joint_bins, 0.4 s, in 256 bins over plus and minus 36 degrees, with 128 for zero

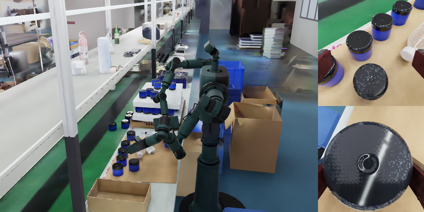R joints 2 121 125 55 -8 33 -75, 256 169 63, -20 45 -87, 92 38 -1, 59. L joints -116 -101 50 -133 -36 128 50, 416 424 125, 61 -53 -59, -65 -76 0, 76. Camera 86 1829 897, 13 -93 -34, -99 -14 0

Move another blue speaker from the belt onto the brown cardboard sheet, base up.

119 129 124 125 127 124 126 129 128 128 128 128 128 128 128 224
